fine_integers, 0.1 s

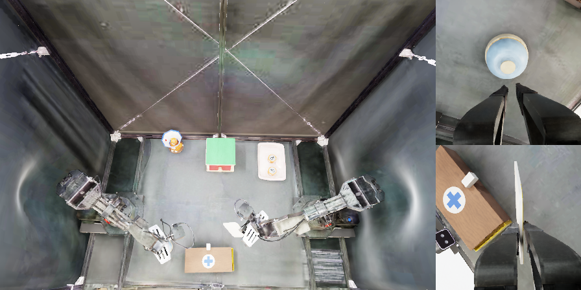R -85 -93 188, 7 52 -85, 77 -57 -29, 3. L -149 244 94, -1 -1 -100, -87 -49 2, 7. Camera -212 17 1258, 43 -1 -90, 1 -100 1
-8542,-9291,18796,-24038,-11064,-4014,269,-14872,24440,9356,26948,-15798,-37,697

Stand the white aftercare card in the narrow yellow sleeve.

-12570,-7871,19122,-26692,-8045,-2379,0,-14361,25117,7336,27380,-15999,-6,687
